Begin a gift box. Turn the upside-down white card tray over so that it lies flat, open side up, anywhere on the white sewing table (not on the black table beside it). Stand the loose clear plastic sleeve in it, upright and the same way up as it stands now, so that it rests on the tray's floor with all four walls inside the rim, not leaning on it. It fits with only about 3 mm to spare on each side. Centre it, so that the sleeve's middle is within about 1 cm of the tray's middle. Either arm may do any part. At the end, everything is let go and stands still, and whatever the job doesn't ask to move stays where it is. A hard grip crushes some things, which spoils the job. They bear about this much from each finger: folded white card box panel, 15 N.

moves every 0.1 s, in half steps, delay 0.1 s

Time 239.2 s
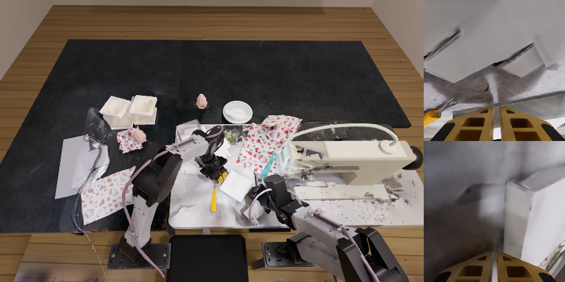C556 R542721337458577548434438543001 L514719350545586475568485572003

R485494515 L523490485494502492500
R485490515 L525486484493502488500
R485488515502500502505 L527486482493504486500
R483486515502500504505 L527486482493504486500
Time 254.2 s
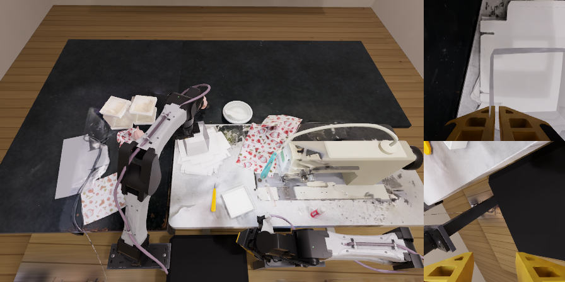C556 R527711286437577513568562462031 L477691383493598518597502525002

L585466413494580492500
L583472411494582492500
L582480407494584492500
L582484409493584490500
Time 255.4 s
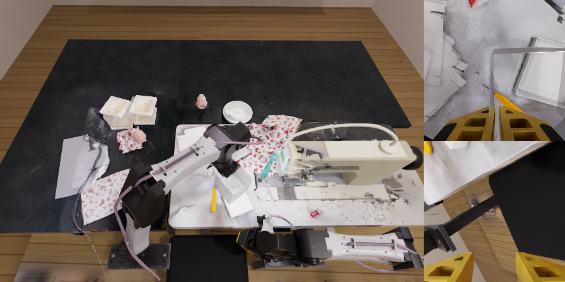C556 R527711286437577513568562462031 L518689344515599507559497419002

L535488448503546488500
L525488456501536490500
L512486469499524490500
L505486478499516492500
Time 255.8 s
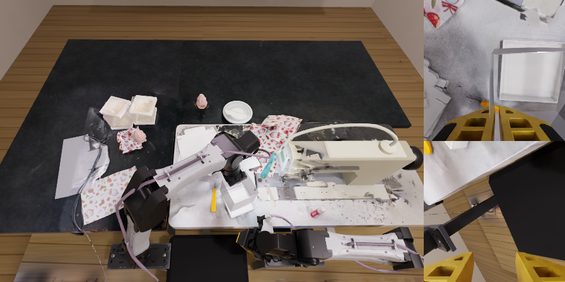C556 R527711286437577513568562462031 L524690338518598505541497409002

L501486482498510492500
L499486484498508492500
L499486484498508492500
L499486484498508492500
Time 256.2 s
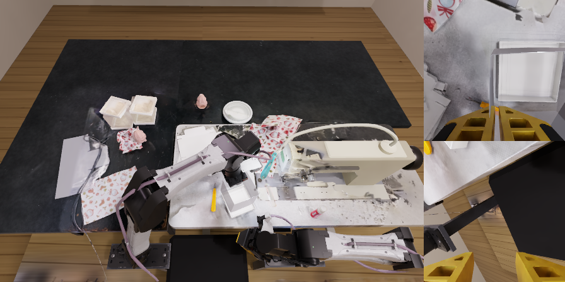C556 R527711286437577513568562462031 L524690337518598505538497408002

L499486486498506492500
L499490490500504494500
L500498496
hold
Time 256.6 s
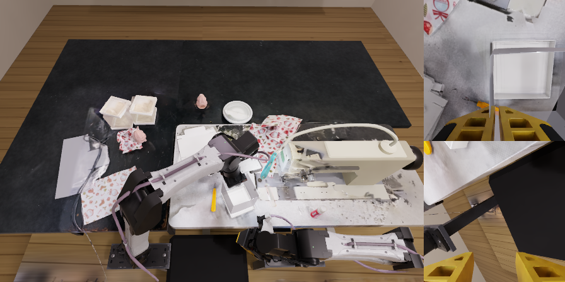C556 R527711286437577513568562462031 L524688335522597503535495407002

hold
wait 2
L508516505500498502500
L517530509
L510538503
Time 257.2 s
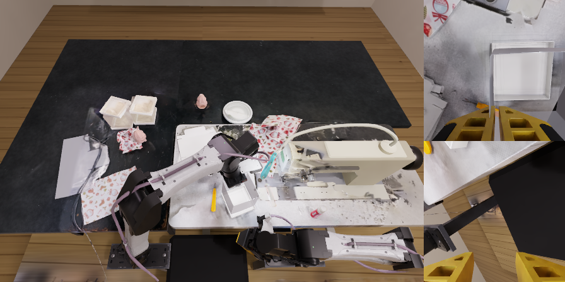C556 R527711286437577513568562462031 L525687335524597504535495406002

L500546496497498508500
L494548492495498510500
L500538498495498508500
L502534502496496506500
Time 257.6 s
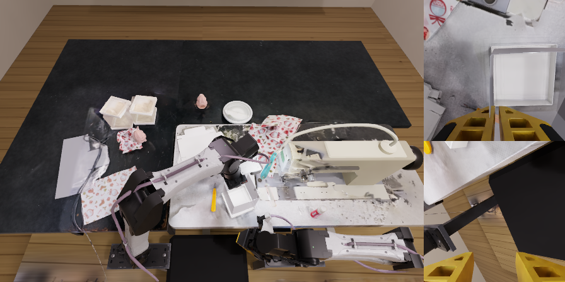C556 R527711286437577513568562462031 L525690335524597504534496406002

L502532502496496506500
L502532502496496506500
L500532500497496508500
L500534500497496508500
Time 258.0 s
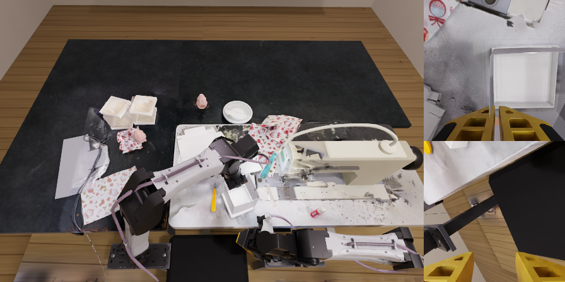C556 R527711286437577513568562462031 L526691336524597505534496406002

L500534500495496508500
L500534500497496508500
L498534500496496506500
L498532500496496506500
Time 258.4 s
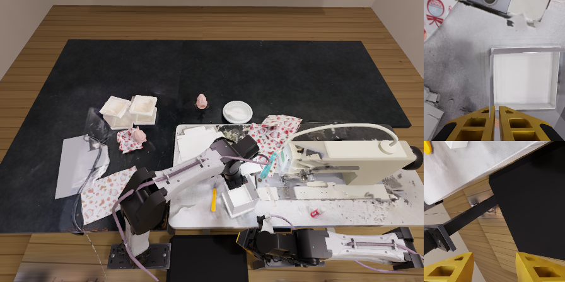C556 R527711286437577513568562462031 L526693336524597504534496406002

L498532498497496508500
L500530500496496506500
L498534500496496506500
L498536500496496506500
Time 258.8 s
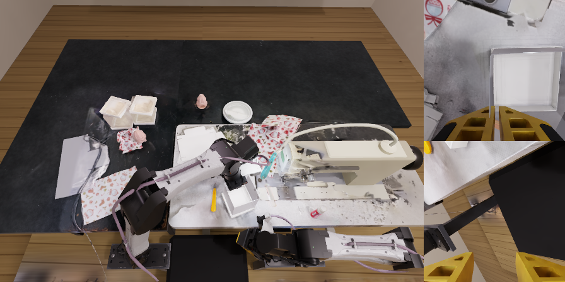C556 R527711286437577513568562462031 L526694336524597504534496406002

L498536500496496506500
L500538500496496506500
L500540500497496508500
L498538500495496508500
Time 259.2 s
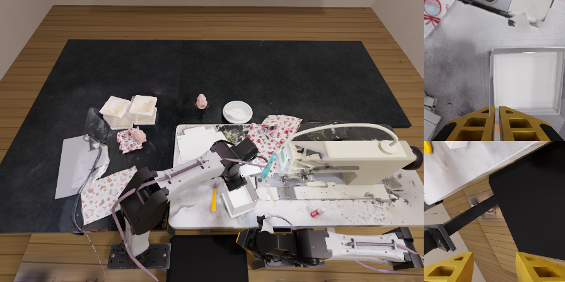C556 R527711286437577513568562462031 L526696336525597505534496406002

L498534500495496508500
L498534498495496508500
L498534498495496508500
L498534498495496508500
L498534498495496508500
L498534498495498508500
L498532498495498508500
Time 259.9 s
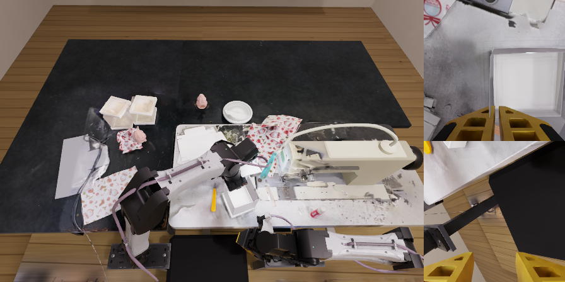C556 R527711286437577513568562462031 L526696336525597505535496406002

L496532500497498508500
L496522498496498506500
L496514496496498504500
L496508496498498502500
L496500496500498500500
L494496496500498498500
L492494495
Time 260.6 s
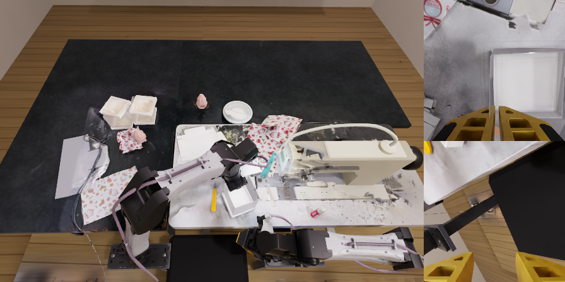C556 R527711286437577513568562462031 L527696336526597505535496406002

L488494493500500496500
L483494491
L486494493
L490494493
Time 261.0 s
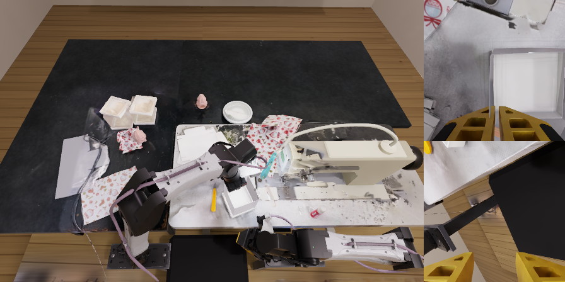C556 R527711286437577513568562462031 L526696336527596506535496406002

L492492493
L492492493
L492492495
L494492494
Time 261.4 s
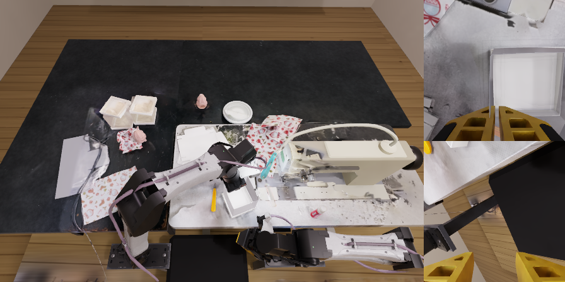C556 R527711286437577513568562462031 L526696335527596506535496406002

L496492498
L500486504
L500486504
L500486506
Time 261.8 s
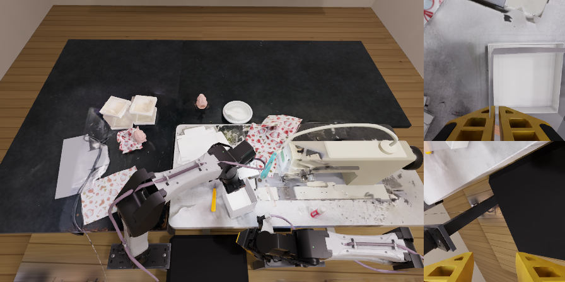C556 R527711286437577513568562462031 L525697334526596504535494406002

L500490506
L500494506
L502496504
L502496504
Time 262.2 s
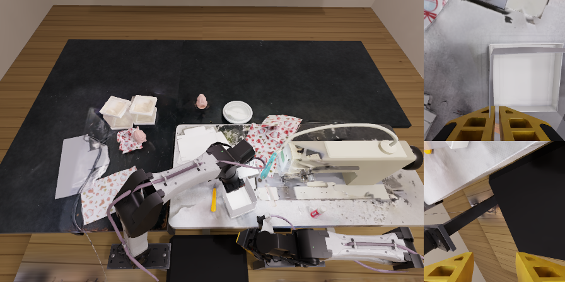C556 R527711286437577513568562462031 L525696334527596504535495406002

L502496504
L502496502
L502496502
L502496502
L502496502
L502496502
L502496502
L502498502
L502496502
L502498502
L502498502
L504498504
L504496508504500498500
L502500506504500496500
L500504504504500494500
L496508502
L488516495
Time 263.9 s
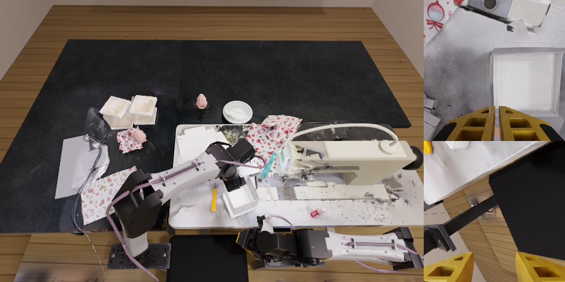C556 R527711286437577513568562462031 L526694336531595507535496406002

L485526491494500504500
L487530489494500506500
L489528491494500504500
L489528491494500504500
L489528489494500504500
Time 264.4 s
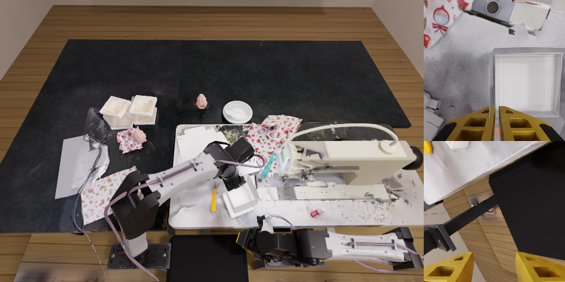C556 R527711286437577513568562462031 L526693336532595508535496406002

L491522491496500504500
L496514494
L496512496
L496512496
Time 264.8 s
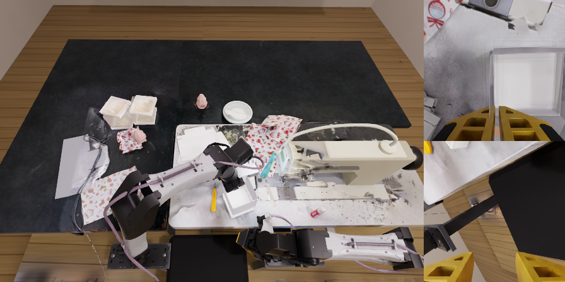C556 R527711286437577513568562462031 L525695335531595508535496406002

L496512496
L498512496
L498512496
L500508498
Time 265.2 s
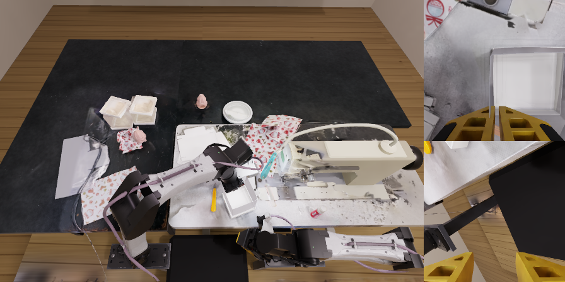C556 R527711286437577513568562462031 L524696335530595507535496406002

hold
hold
L504496502
L504490500
L504486500
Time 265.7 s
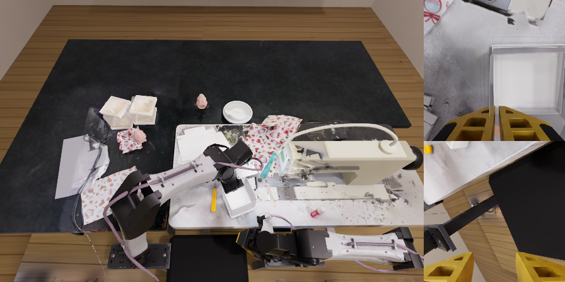C556 R527711286437577513568562462031 L524696335530595506535496406002

L506482500
L508482501
L510482503
L510482503504500496500
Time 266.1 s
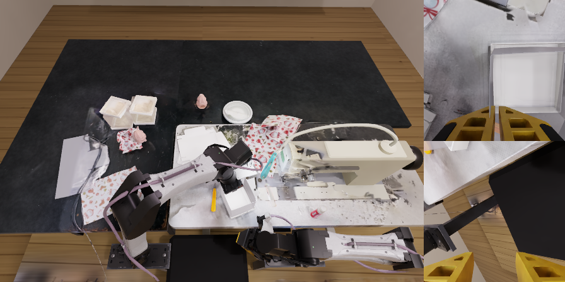C556 R527711286437577513568562462031 L524697334529596506535495406002

L510480503504502496500
L510482503
L510482503
L508482503
L504486504
L502490502
L502494500
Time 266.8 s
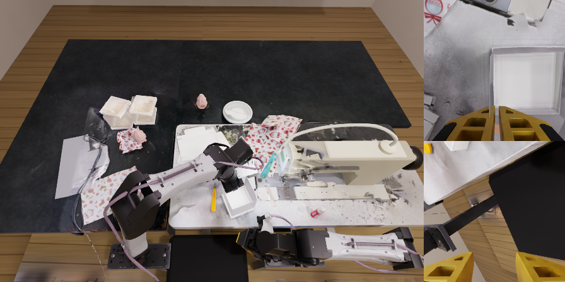C556 R527711286437577513568562462031 L524695335530595507535496406002

L500494500
L500496500
L500494500
L500496500
L500496500
L500496500
L500496500
L500496500
L500496500
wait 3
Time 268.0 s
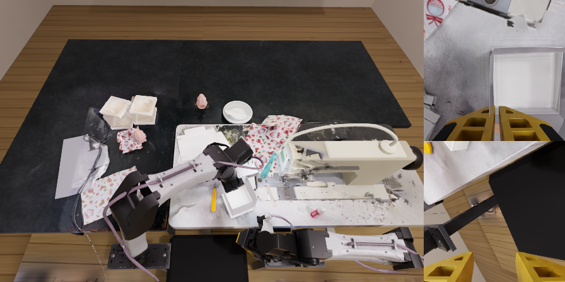C556 R527711286437577513568562462031 L524694335530595507535496406002

hold
L500500498
L502500496
L502502496
L502504494
L500506494
L499510492
L498512492498502502500
L497516490
L497520490
L497522490496500504500
L497524490494500504500
L498526492494500506500
L498528492494502506500
L500530494494500506500
L502532494493500510500
L502534494493498514500
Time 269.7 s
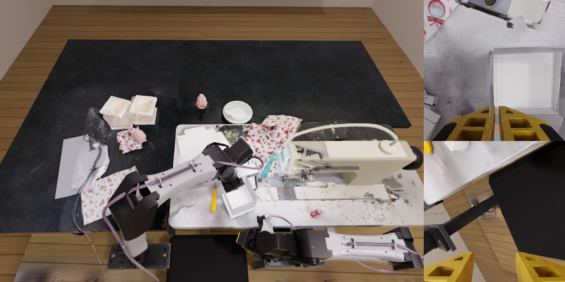C556 R527711286437577513568562462031 L524694335531595507535496406002

L506536498493498514500
L508538501495498514500
L506540504495496514500
L504542504495496514500
